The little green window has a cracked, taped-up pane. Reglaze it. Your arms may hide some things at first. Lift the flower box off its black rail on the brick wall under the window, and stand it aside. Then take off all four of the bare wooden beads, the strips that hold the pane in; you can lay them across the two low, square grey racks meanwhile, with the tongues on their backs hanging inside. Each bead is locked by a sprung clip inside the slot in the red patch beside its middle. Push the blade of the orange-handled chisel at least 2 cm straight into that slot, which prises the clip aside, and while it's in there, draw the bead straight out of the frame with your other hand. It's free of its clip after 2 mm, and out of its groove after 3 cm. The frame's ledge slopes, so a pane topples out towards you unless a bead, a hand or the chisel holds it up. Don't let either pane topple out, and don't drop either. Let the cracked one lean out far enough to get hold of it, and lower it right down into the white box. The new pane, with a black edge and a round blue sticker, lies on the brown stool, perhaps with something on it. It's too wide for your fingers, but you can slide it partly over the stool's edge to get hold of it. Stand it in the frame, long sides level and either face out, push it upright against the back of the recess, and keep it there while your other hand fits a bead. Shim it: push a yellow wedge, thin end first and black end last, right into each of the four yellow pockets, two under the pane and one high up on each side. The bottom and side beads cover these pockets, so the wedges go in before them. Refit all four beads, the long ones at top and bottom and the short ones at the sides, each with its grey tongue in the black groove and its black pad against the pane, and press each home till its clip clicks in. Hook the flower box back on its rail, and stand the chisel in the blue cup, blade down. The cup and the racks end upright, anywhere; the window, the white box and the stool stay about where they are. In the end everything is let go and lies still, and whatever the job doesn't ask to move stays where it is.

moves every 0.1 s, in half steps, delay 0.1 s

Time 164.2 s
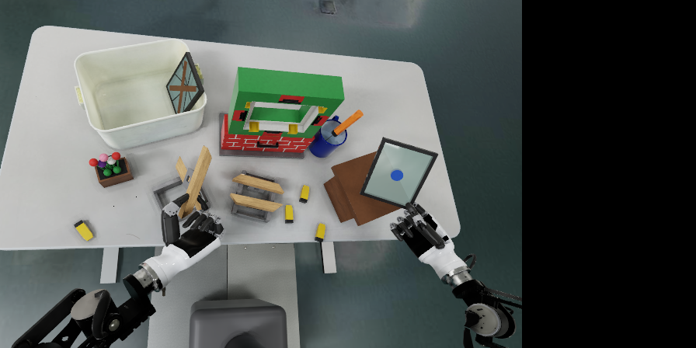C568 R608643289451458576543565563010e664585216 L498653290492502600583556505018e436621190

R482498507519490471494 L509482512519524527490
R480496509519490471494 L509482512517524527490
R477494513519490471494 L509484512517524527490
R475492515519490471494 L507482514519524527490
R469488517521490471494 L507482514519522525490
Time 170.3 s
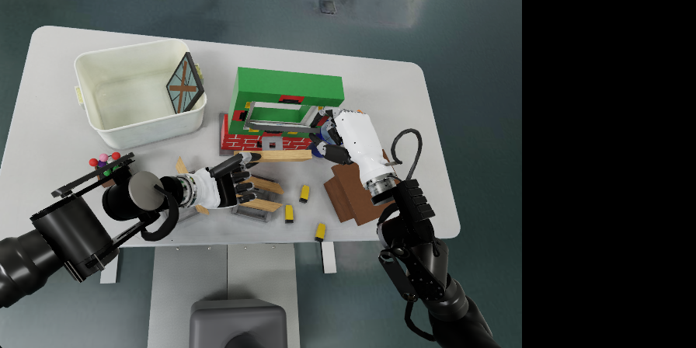C568 R553632320417549527497448585010e622637232 L528638307574482565517598508018e436598240

L497500512
L500500510
L500500506
Le502490506
Le500490504
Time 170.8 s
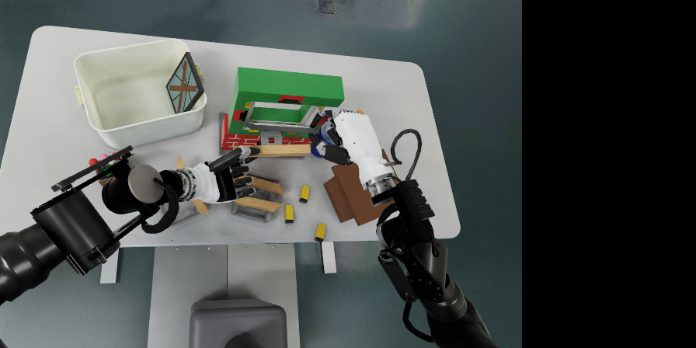C568 R553632320417549527497448585010e621637232 L528638309574482565517598507018e437598241

L498494504
L498496502
hold
hold
R502500498500500500526
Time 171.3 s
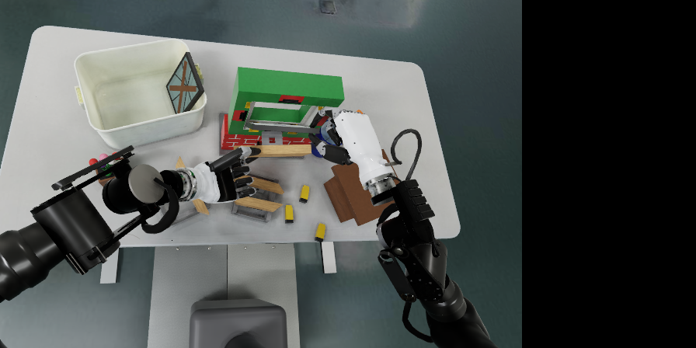C568 R553632320417549527497448585010e621638232 L528638309574482565517598508018e437597241

R502500498500500500526
R500500500500500500517
R500498500500500500506
hold
hold
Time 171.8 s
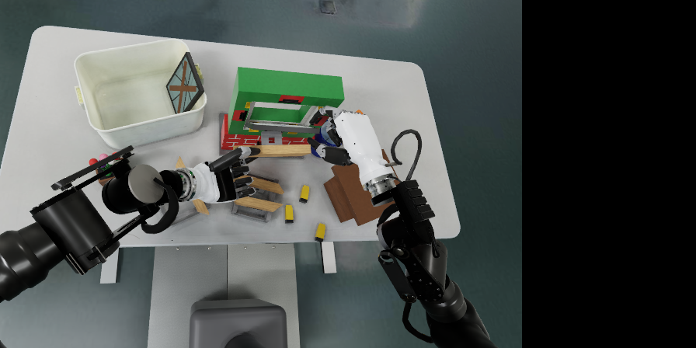C568 R553632320417549527497448585027e621638231 L528638309574482565517598508018e437597241

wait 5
R516500503
R532502503
R550504502
R560504501
R540508496489500512500
R513512489481502525500
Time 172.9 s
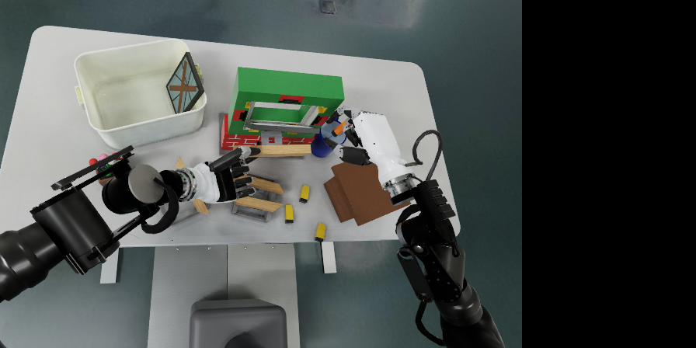C568 R563632321416548526498449586027e627637229 L528638309574482565517598508018e437597241

R500508492487502517500e485514485 L500498506e504486508
R498504496496500506500 L499494512e505482512
L499482524
L499486526
L501490526
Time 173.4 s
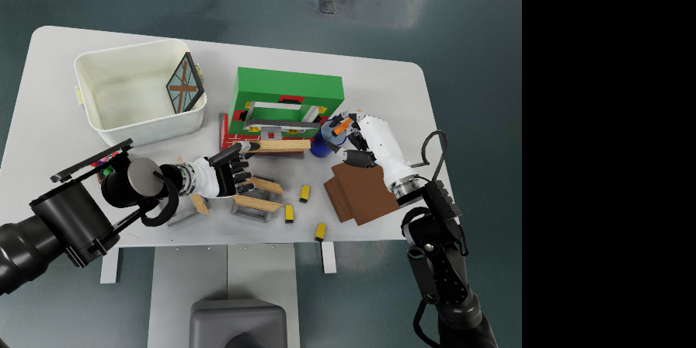C568 R564633319412541524503455589028e626638226 L527637312574482565517598508018e438594243

L501490528
R498504494489500514500 L503492528
R499508488479502527500 L503494526
R501510488475504531500 L503496520
R499510488475504531500 L501498516e511486515
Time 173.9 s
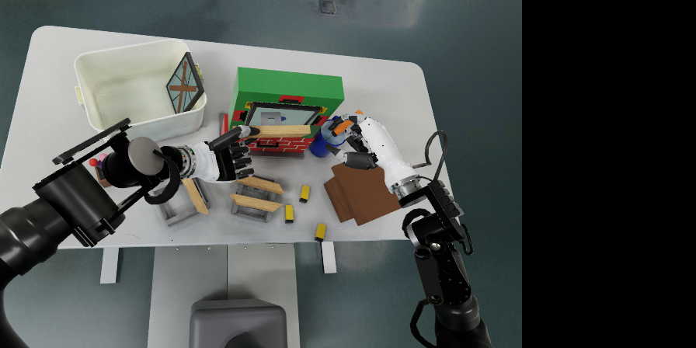C568 R563633318407532521509465593028e624639225 L527635318574482565517598508018e440594246

R496510490475502531500 L502500508e508484510
R496514490475502531500 L504490506
R496512492473504529500e506500496 L504496502
R494512492473504529500e514496501 L502500500
R496510494475504527500
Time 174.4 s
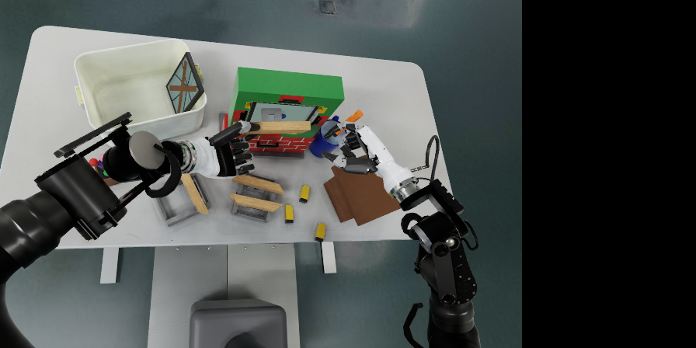C568 R561635314402508518517492598028e621641223 L527635320574482565517598508018e442592247

R494512494473504529500
R490510496473504529500e510496502
R490510498473504529500e520492505
R494512500473502525500 Le502486504
R492510500473502527500 Le502484504
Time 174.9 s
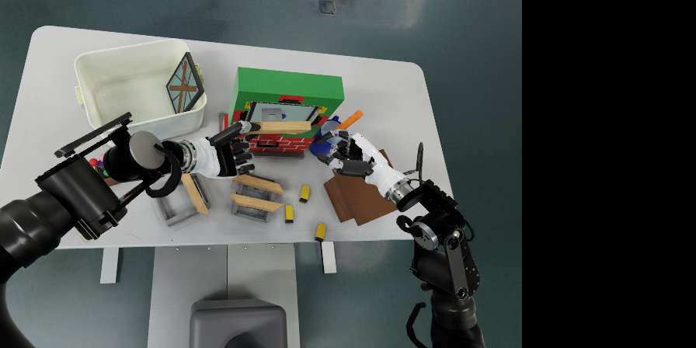C568 R559637312403486521517521596028e623641223 L527635320574482565517598507018e442592248

R488506501473504529500 L500492504
R490510502473506527500
R490510504473506525500 L498504500
R488510503473504527500
R490510506473504527500
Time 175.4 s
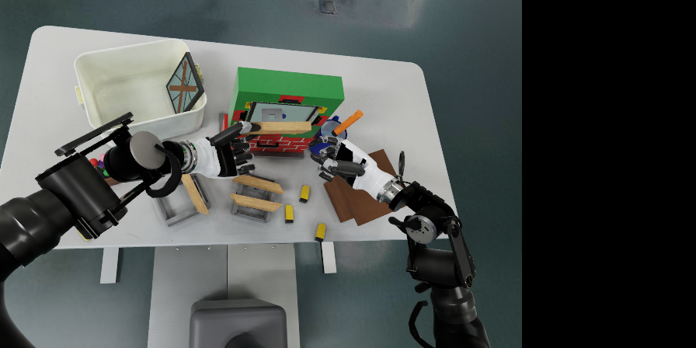C568 R555638312410467529511548587028e624640224 L527635320574482565517598508018e442590248

R488510505473506527500
R486510505471506527500
R486510503471504527500e502496508
R488510505471506525500 Le502486504
R490512508471506525500 Le502484504
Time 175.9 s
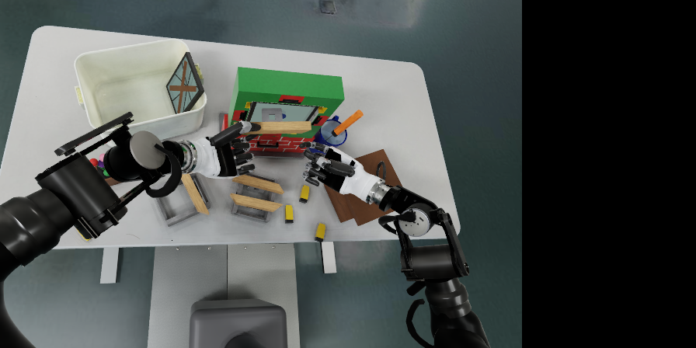C568 R551639313422455543499570572028e623640225 L527635320574482565517598508018e442590248

R486510505471506527500 L500492502
R488512505471506525500e500498506
R486510505471506525500e502496508
R490512508471506523500
R490510508471506525500
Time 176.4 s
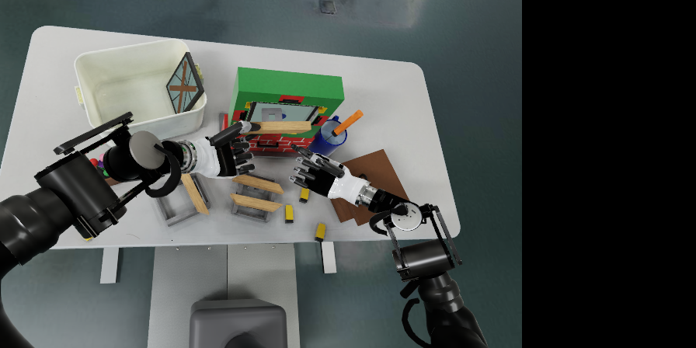C568 R548641315436451560484584551028e622640227 L527635320574482565517598508018e442588249

R488508507469506527500
R486510505469506527500e500496508
R484508505469506525500e506494510
R492510510471506521500
R488504509471504525500
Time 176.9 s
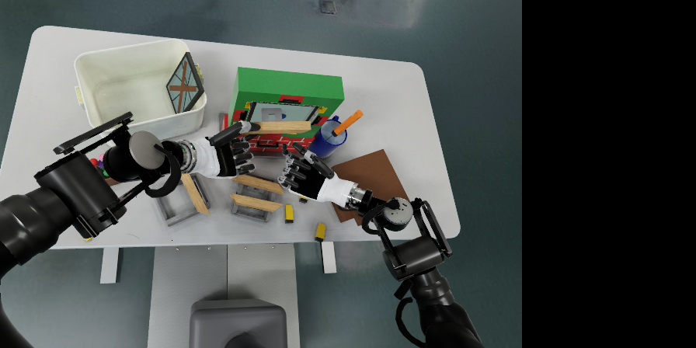C568 R545642316452456576465589529028e619640228 L527635320574482565517598508018e442588249

R484502507471504527500 Le504488504
R484500507471504527500e496496510 Le504488504
R484500507471504529500e501494512 L502494502
R491504512471504525500
R489500512475504523500 L498504500
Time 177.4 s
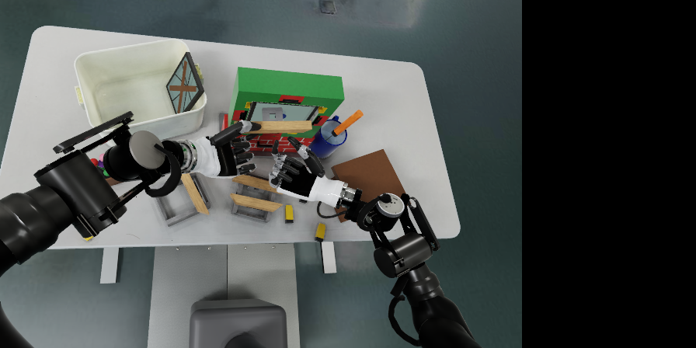C568 R542641319465468588443582507028e615640229 L527634320574481565517598508018e443586249

R488496509481504519500
R490498508483502515500e504494510
R494498508483502515500e513490515
R498500510485502511500
R496500508485502513500
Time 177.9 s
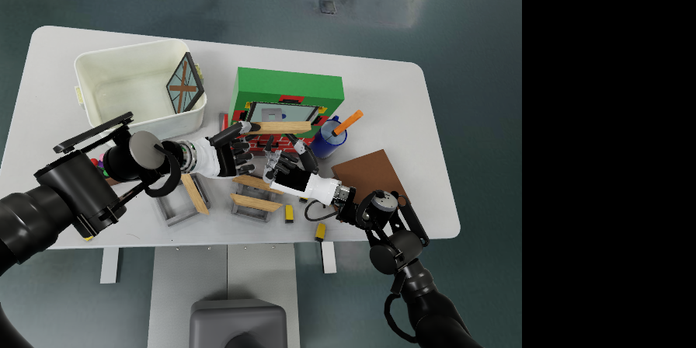C568 R540640321472478593430571496028e613640231 L527635320574482565517598508018e443586249

R494500506489502512500
R496502502496502504500e510494508
Re516494509 Le504490504
Le504490504
L502494502
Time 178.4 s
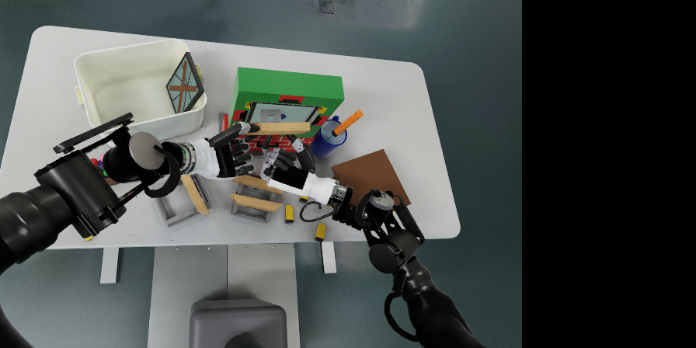C568 R539640322475482595426567493028e614639232 L527635320574482565517598508018e443585249

hold
hold
hold
hold
hold
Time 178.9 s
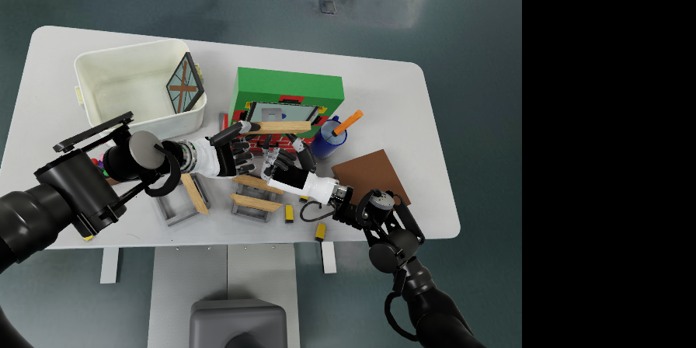C568 R539640322474482595426567493028e614639232 L527635320574482565517598508018e443585249

R499500512500500500470
R499500524500500500470
R499498530500498502494
R499498530e510474538
R499498528e514472537
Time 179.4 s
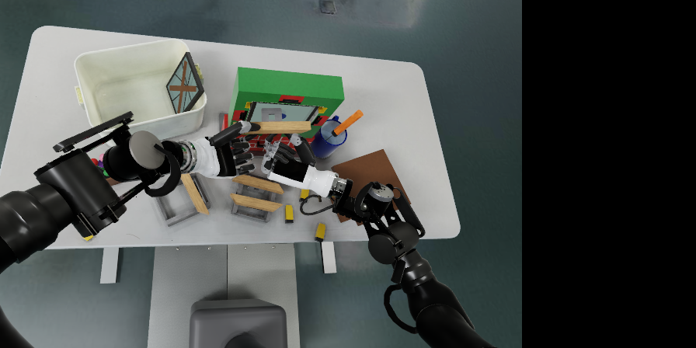C568 R539640326474482595425566492000e613637236 L527635320574482565517598508018e443585249

R503502526
R501500514
R500500504
hold
hold
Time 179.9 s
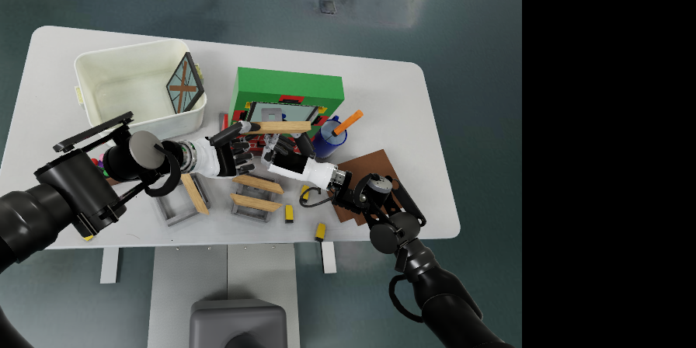C568 R539640330474482595426567492000e614633241 L527635320574482565517598508018e443585249

L503500486
L503498474498500502490
Re518488511 L511482476496500510490
Re519484513 L519464487497500516490
R504502502 L518464493500502510490
L514470495500502508490
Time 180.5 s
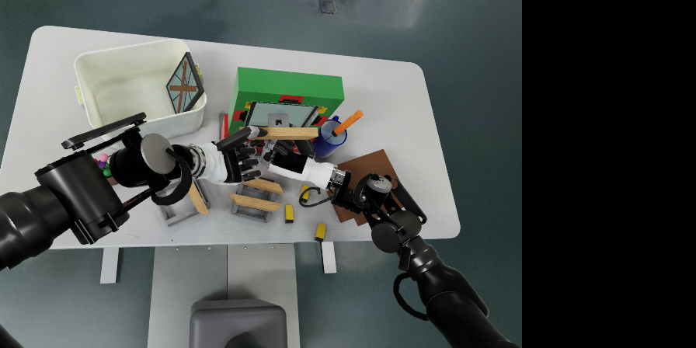C568 R538640330473481595426567492000e616632242 L530631316575488565511599506018e443581249

L512476497498500510490
Re518486511 L516474497498500508490
Re517484513 L514480495498502508490e516466507
L510484496500502506490e514464505
L508482500
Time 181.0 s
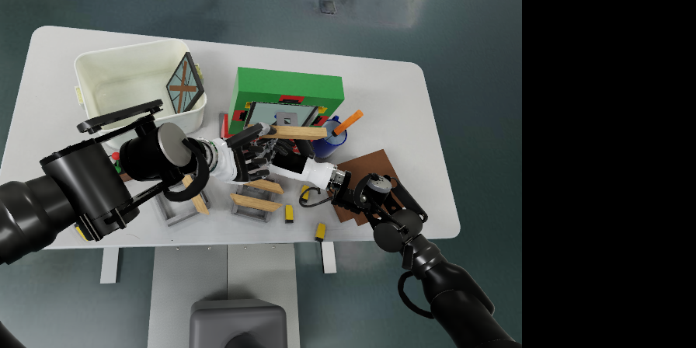C568 R538640330473482595426567492000e618630244 L533626315576495565503600503018e445575251

L506492504
L502500506
Re514486509 L500500508
Re514486511 L500502510e512482505
L500502510e514480507
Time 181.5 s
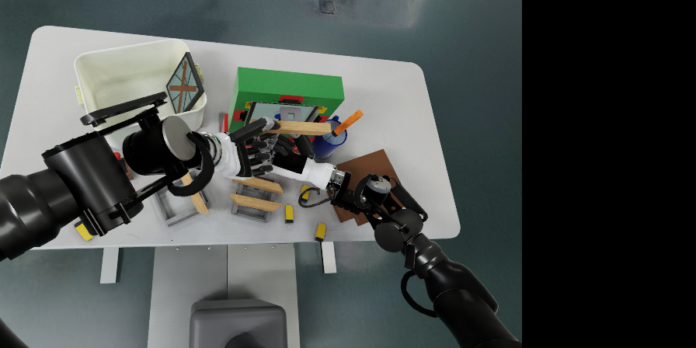C568 R538640330474482595426566492000e619629244 L533625316576496565503600503018e447572251

L504490508
L502496502
hold
hold
hold
